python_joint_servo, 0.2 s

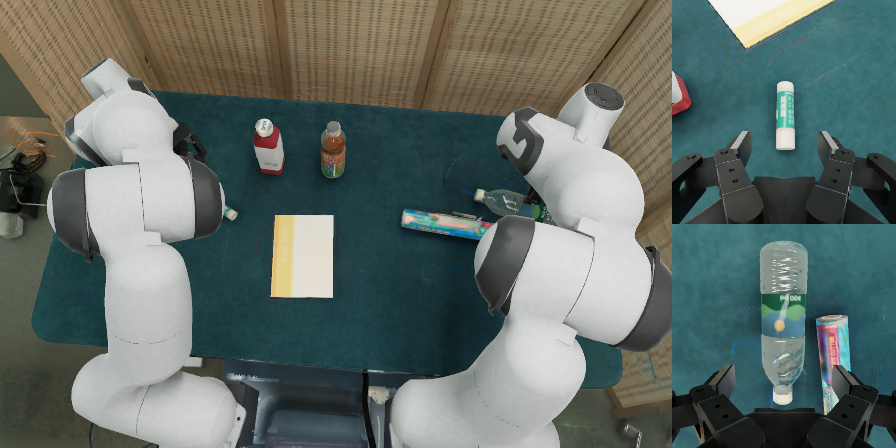R joints -11 16 -11 -120 5 135 35, 538 -449 150, -1 1 -100, -97 25 2, 85. L joints -11 34 33 -107 -38 102 118, 514 338 95, -29 -47 -83, -85 52 0, 59. Camera -22 -26 1188, 38 2 -93, 7 -100 1
right.servo_j([-0.184, 0.275, -0.184, -2.102, 0.084, 2.356, 0.619])
right.gripper.move(0.085)
left.servo_j([-0.198, 0.600, 0.579, -1.860, -0.664, 1.779, 2.058])
left.gripper.move(0.059)

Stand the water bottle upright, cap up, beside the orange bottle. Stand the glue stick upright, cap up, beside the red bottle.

right.servo_j([-0.180, 0.280, -0.188, -2.104, 0.072, 2.370, 0.631])
left.servo_j([-0.193, 0.600, 0.577, -1.858, -0.669, 1.766, 2.057])
